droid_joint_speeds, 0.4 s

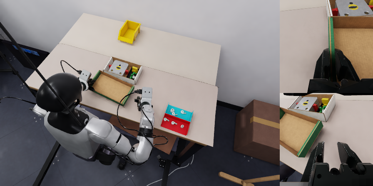R joints 0 -58 -20 -25 72 57 11, 278 -190 102, 65 45 -61, 41 -89 -23, 26. L joints -17 37 -13 -35 -74 55 55, 304 130 57, 83 -5 -56, -8 -100 -3, 9. Camera -145 -360 937, 46 19 -86, 38 -92 0

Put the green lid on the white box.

[-0.21, -0.39, 0.13, 0.59, -0.19, -0.16, 1.20, 0.60, 0.02, 0.49, 0.05, 0.09, 0.83, -0.69, -1.39, 1.00]
